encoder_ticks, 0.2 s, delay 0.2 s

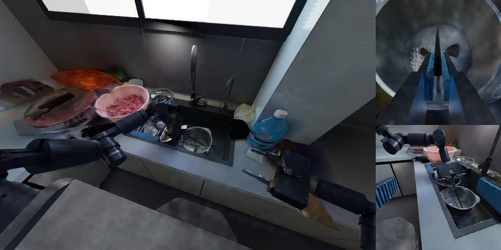R joints 145 -32 -2 126 42 0 -166, 407 -134 214, 28 93 -22, 96 -29 0, 92. L joints -123 -89 124 -61 -48 66 57, 611 174 -46, 13 -59 -80, -98 -19 -2, 8. Torso joints 503. Base. Head 17 50. Camera 149 24 661, 61 20 -77, 30 -95 -1
3696,1679,2031,3486,2522,2054,163,92,647,1035,3458,1354,1500,2800,2700,8,503,0,0,2048,2244,2621

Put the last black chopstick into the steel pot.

3696,1679,2031,3486,2522,2054,163,91,650,1012,3448,1448,1494,2745,2764,0,503,0,0,2048,2243,2620
